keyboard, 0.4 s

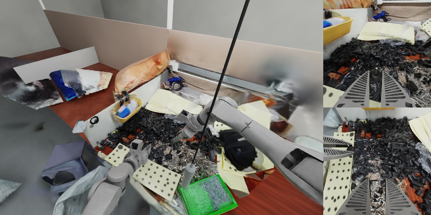R 94 656 472, -40 89 22, 54 3 84, 41. L -87 701 446, 21 56 80, 97 -1 -25, 31. Base. Camera 826, 0 66 75, 100 -1 0

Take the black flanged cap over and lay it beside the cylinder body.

R> d68 f41 w22 k4 e13 l1 z11 L> a89 f9 s5 k4 q16 j1 x11
